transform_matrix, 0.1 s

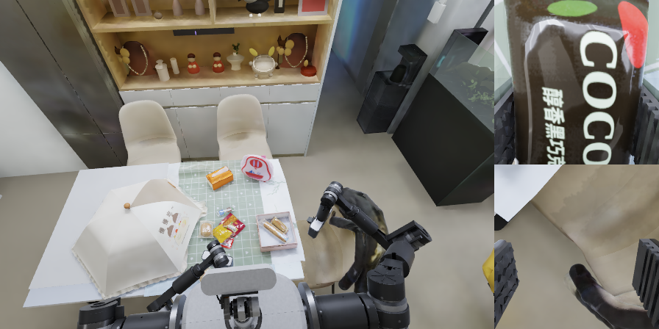R 406 -373 169, -1 -1 -100, 73 -68 0, 55. L 320 120 21, -2 1 -100, -33 -94 0, 42. Camera -103 -16 1342, 64 -4 -77, -9 -100 -2
right matrix: 0.682 0.732 -0.008 0.406 0.732 -0.682 -0.011 -0.373 -0.013 0.002 -1.000 0.169; gripper: 0.055
left matrix: 0.943 -0.331 -0.016 0.320 -0.331 -0.944 0.009 0.120 -0.018 -0.004 -1.000 0.021; gripper: 0.042

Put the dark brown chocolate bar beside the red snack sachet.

right matrix: 0.681 0.732 -0.006 0.406 0.732 -0.681 -0.011 -0.374 -0.012 0.003 -1.000 0.169; gripper: 0.056
left matrix: 0.945 -0.328 -0.007 0.323 -0.328 -0.945 -0.004 0.113 -0.005 0.006 -1.000 0.064; gripper: 0.039
